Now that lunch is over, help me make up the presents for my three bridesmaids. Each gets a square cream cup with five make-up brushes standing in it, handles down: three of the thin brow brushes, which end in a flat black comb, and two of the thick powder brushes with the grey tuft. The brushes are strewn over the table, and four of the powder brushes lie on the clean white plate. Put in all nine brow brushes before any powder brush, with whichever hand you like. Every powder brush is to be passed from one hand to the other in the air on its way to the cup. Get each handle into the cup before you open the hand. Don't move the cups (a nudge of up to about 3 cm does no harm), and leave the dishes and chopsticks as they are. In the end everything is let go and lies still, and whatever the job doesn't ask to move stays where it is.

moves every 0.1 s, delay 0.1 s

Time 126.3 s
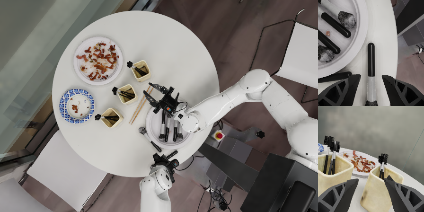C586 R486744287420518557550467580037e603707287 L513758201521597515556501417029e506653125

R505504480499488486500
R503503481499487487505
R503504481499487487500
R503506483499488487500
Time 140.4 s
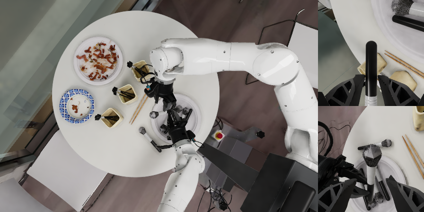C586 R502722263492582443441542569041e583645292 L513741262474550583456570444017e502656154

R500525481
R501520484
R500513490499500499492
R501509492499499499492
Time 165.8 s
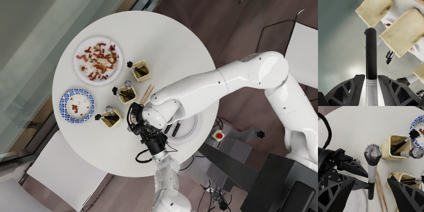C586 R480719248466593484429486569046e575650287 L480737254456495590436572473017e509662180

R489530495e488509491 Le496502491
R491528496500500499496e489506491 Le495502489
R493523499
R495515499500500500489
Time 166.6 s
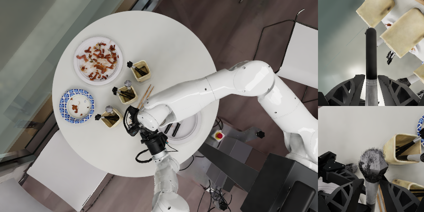C586 R474732246466593484429486569018e570654284 L481737254457495590436572473017e508663178

R502500498500500500483 L498499499
R502501498500500500483
R502501498499499499483
R502501498 L499500500500500500526
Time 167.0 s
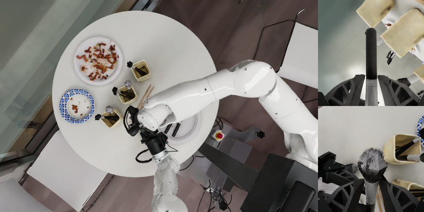C586 R474732246466593484429486569018e570652283 L481737254456495590436572473017e508663176

R501501499 L499500500500500500526
L499500500500500500519
R498499502e499490496 L502500500
R498499501e499490496 Le497502493
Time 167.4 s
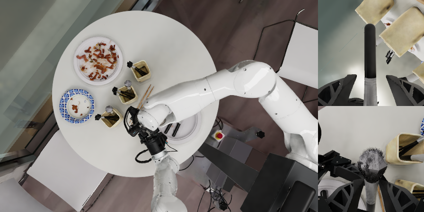C586 R475732245467593482428488569018e570651283 L480737254456495590436572473041e507663175

R499499504 Le498502494
R499500502 L504502495
L509503490
L513506481
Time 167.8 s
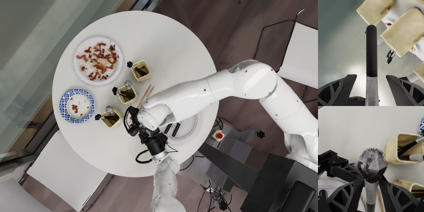C586 R475732246467593483428487568018e570649282 L482737252456494590436572473041e506664172

L516507475
R500496501499501502490e502491500 L517508477499499496500e494504481
R499493501498502503490e505490503 L516507482498498493500
R500492504499502503490 L518505487498498489500
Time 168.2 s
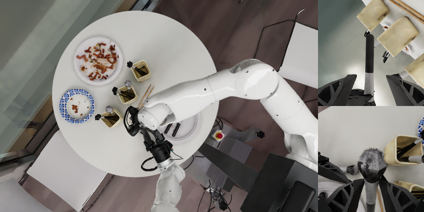C586 R474730246464592482430486570018e571648283 L488740243455498589440575471041e505664167

R500492503498501503490 L518505489497498487500
R500489506496501505490 L518506491496497484500e496490486
R500487511495502506490 L519506492496496483500e496489486
R500487514496503506490 L519503495497496482500
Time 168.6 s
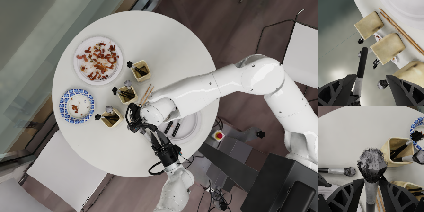C586 R474727250458588479433485572018e576647287 L495743239451513586459584464041e504661165

R500487513496503506490 L519504497497496482500
R500488516495503506490 L518503498497496483500
R500489520495503506490 L518504498497497482500
R500490522495502506490 L517503499497497482495
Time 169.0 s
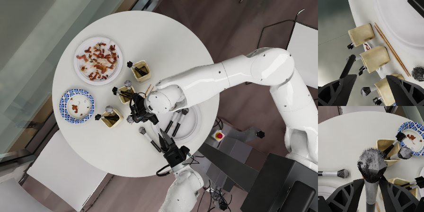C586 R474722257449583476438484576018e583648292 L503746237452531582486590458041e504655164

R501491521496502506490 L516503500496497483495
R501492522496503506490 L516503501497497483495e503481503
R501491521495503506490 L515502502497497483500e503482501
R501492522495503506490 L515503502496497483500
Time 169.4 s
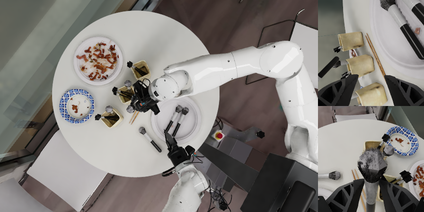C586 R474718267441576473442483580018e590650297 L509750236458548577512587452035e505648163

R501492522495503506490 L513502502497497483500
R501493523495503506490 L513502502497497483500
R500492524496503506490 L512502502497497483500
R500492524496503506490 L511501504497497483500
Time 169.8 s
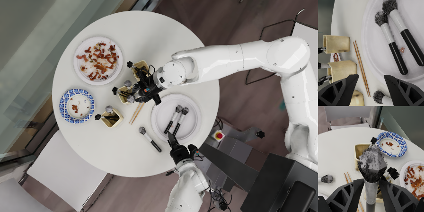C586 R474714276433568471447484583018e596652300 L514752236468562571538577449035e505642160

R500491523495503506490e513512506 L510502503497497484500
R500492524495503506490e512513506 L508501504497497484500
R500491524495503506490 L507502503497497483500
R500491523496503506490 L505500504498496484500
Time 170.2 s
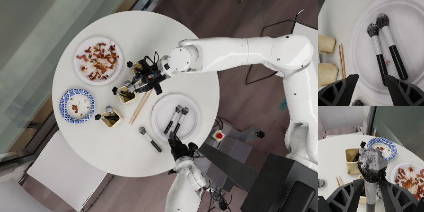C586 R474711286426560469452485586018e601656302 L519755236482573566559561448035e506639156

R500491522496503506490 L505501503497496484500
R500492520495503506490 L505501504497497483500
R500491521495503506490 L502501504497497484500e497506485
R501495512497502503490 L499500503499499492500e497506488
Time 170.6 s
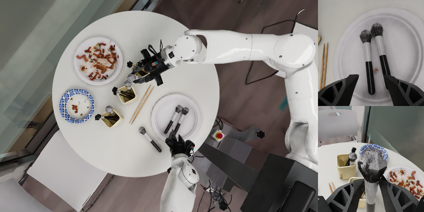C586 R473707294420551469456486589018e604658303 L522756236498579561576541449035e505639152

R500495510498502503490 L501500503499498491500
R499494510497502504490 L504502501497498486500
R500497509497502503490 L499500502498499491500
R501497507498501503490 L498501502499499492500
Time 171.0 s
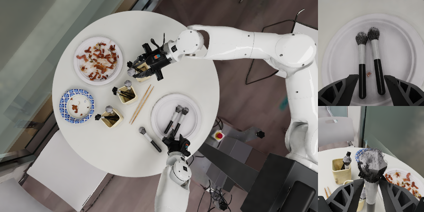C586 R473705298417547469459488591018e605659304 L523757236507581558583528451035e505641150

R500495507498501503490 L501501501498498489500
R500496508498502502490 L499501500498498491500
R500497504e503507501 L499499502499500495500
R500497504498501502490e503507501 L500501501499499493500
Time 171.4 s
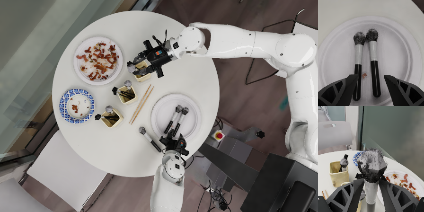C586 R473704301416544470461488591018e606660304 L523758237516581557587515453035e504643149

R500496505497501503490 L500501501498498489500
R500498505 L499501499498499493500
R500498504499501502490 L497500501499500496500
R500496504498501503490 L500500500499500494500e498509494
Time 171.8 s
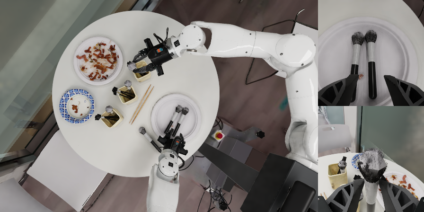C586 R473703303414541470462489592018e607662304 L524758237525580555590503456035e504645149

R501498502 L499500500500500496500e498508494
hold
hold
hold
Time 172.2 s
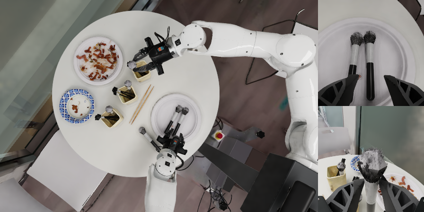C586 R473702303413539470463490592018e607662304 L524759237527579555590500456035e503647148

hold
hold
hold
hold
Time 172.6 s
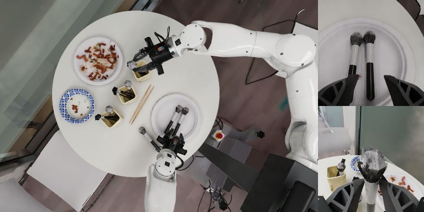C586 R473702303413539470463490592018e607663304 L524758237527579555590500456035e503647148

R499510500 L501508503500499500494
R499520500 L503515507500499500494
R500531501 L506520509500499500500
R501537501 L505521511
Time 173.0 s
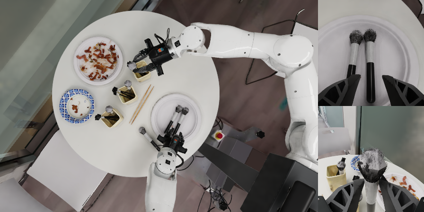C586 R473708303413538469463490592018e606665304 L524764239526579555590500457030e503651151

R501537501 L505521509500499500500
R501537501 L503517507
R500537501 L503514505
R501539501e493522495 L502512505
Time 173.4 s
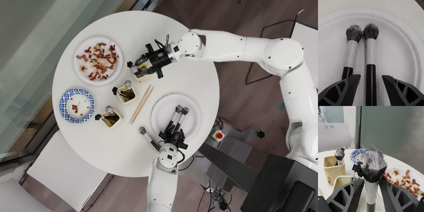C586 R473722303413538469463490592018e603671303 L526771242526579556591500458030e502656155

R501538502e493523494 L502510504
R500536502 L502508504
R500531501 L501506503
R501529501 L501505503e500508499
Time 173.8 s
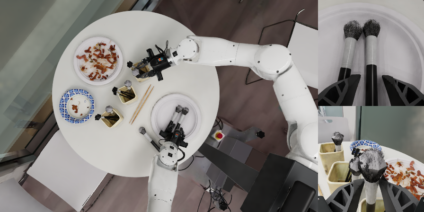C586 R473737303413538469463490592018e599678300 L527775243526579556591500458030e502660157

R500527501 L501505503e500508499
R501521501 L501503501500499500470
R501514501 L500501500500500500470
R500506501500501500525 L501499500500500500484
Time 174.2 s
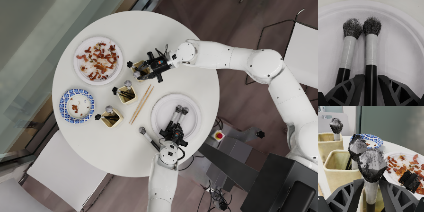C586 R473744303413538470463490592018e597682298 L527776244525579556591500458017e502662157

R500503500500500500525 L500499501500500500484
R500501499500500500519 L501500501500500500484
L501500500
L500492501
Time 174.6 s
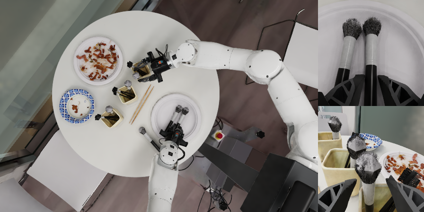C586 R473745303413538470464490593042e597683298 L527776244525579556591500458017e502661157

L499486501
R507500502 L496479503
R513498504 L494476503
R521493504 L491476505503498498490
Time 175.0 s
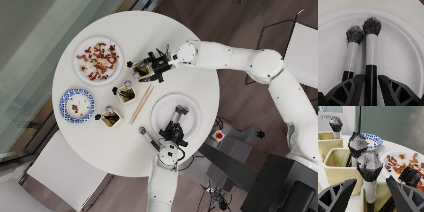C586 R476745304413538470464490593042e600682299 L525769244525579555591500458017e502657155

R525489501 L488477506505496497490
R524488495497499498500 L486480507506493495490
R522487490494498497500e526496506 L485480509508491494490
R518485486491497496500e521498504 L483483508510489493490e499511476
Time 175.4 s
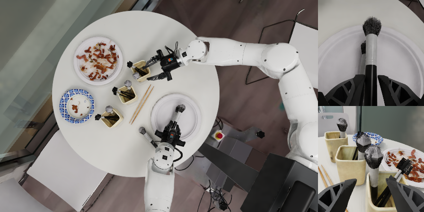C586 R486741303414540467463495593042e610678303 L520760247525572565594497467017e502656149

R516485486488498495500 L482484508511488492490e500515475
R513484484486498494500 L481486509511487492490
R511485484485497494500 L480486509511487492490
R508486484485497494500 L480487508511487492490
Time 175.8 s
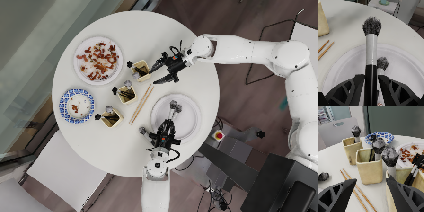C586 R493736297420540456460518590042e615677304 L512753251519557580598490483017e502661140

R507488485485498493500 L480487509511487492490
R506488485485498493500 L480488509511488492490
R505488484485497493500 L479488508510488492490
R503489486485497494500 L479488508510488492490
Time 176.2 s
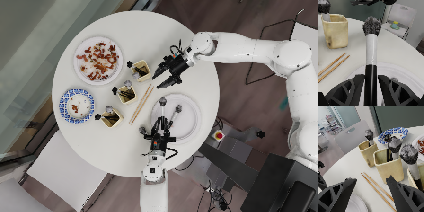C586 R496732290426538444460543581042e615677304 L504748255510542590598480499017e503667136

R501490487485498494500 L480487509511488492490
R501493488484498493500 L482488508511487492490
R501494488485497493500 L483489506510488492490
R500497495492499496500 L491494503506493495490e503513495
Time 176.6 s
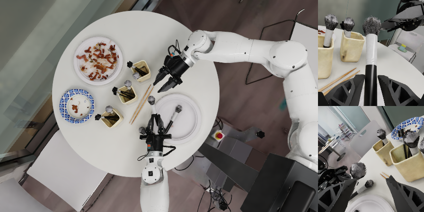C586 R497728284432531433463564567042e612678303 L496742258497527596594468512017e504672134

R499497495493499497500e497507498 L492495502505494496490e503512495
R500496491490499495500e495509497 L491493504507492495490
R499497494494499497500 L494495502505494497490
R498498495497499499500 L498499501502498499490
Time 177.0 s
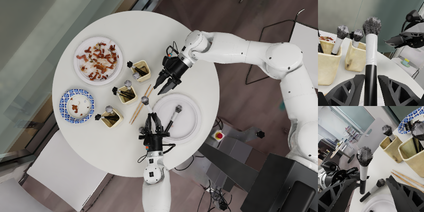C586 R497727281435527429466573559042e610680303 L493740259489520597591462518017e505676133

R497498493 L499498501502499499490
R497498492498500499500 L499498501502498499490
R498498492
R499498493498500499500 L500499501501499499490
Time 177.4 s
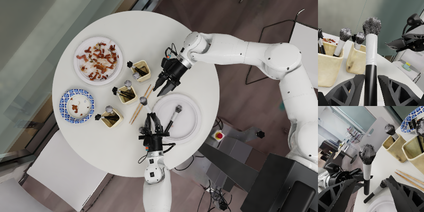C586 R496727279435526428467575558042e610680303 L492739259487518598590461519017e505677133

R499498493
R498499494499500500500 L500499501501499499490
R498498496
R499499498
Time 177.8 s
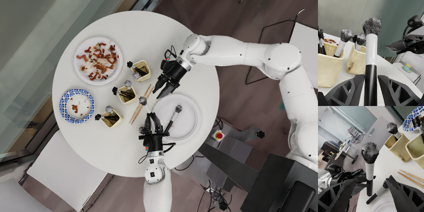C586 R496726277436525428467576556042e609680302 L492739259486517598589460519017e505678133

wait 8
R495502494
R490504488
R484506480
R480507477
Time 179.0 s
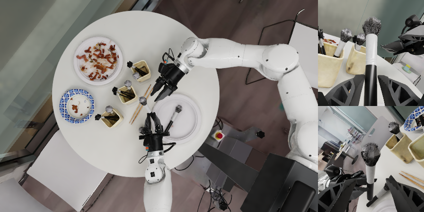C586 R492728272435525428467576556042e607682301 L492739259486517598589459519017e505678133

R482506480
R486506486
R491504492499500499492
R494503494499500499492
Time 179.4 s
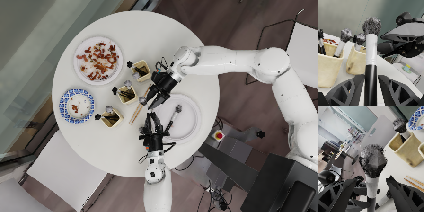C586 R486730264436525427467577555039e602684300 L492739259486517598589459519017e505678133

R497502500500500500462
R499501501500500500465
R500500502500501500481
R500500501500500500483
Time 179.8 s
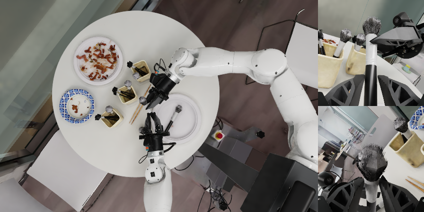C586 R485730264436525427467577555018e601684299 L492739259486516598589459519017e505678133

R501500501500500500483
R501500501500500500483e502504499
L500500500500500500526
R500500501 L499500500500500500526
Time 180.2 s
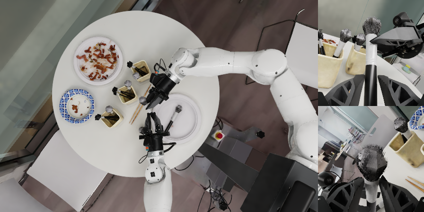C586 R485730264436525427467577555018e601685299 L492739259486516598589459519022e505678133

L500500500500500500520
hold
hold
hold
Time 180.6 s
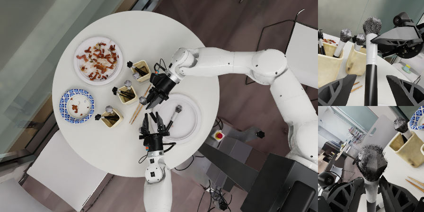C586 R485730264436525427467577555018e601685299 L492739259486516598589459519042e505677133

L500497494
L499494488
L499489480
L500485476
